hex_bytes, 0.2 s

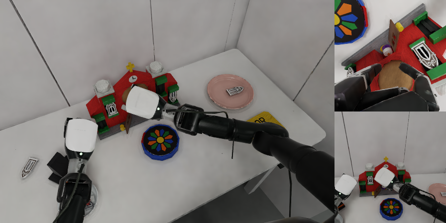R -110 646 493, -25 80 55, -95 -32 3, 33, tips -9 122 177, -7 177 178, -9 118 108, -35 125 113, -59 129 105. L -271 670 423, -34 71 61, 29 -54 79, 8, tips 6 134 177, 6 164 175, 12 122 112, 39 125 116, 64 129 106. Camera 789, 0 80 60, 100 0 0

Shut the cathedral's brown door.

8D38698778586FB6A4B658008008008008008008008008008008008008008008008FF7D07E783B749646F12800800800800800800800800800800800800800800800
